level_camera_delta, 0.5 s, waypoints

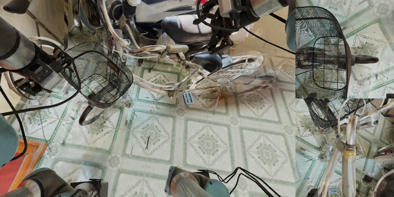R 178 307 393, -42 83 36, -19 -47 86, 88. L -274 379 258, -8 96 28, -64 17 -75, 87. Camera 1227, 3 89 46, 100 -4 0

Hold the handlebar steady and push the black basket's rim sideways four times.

done
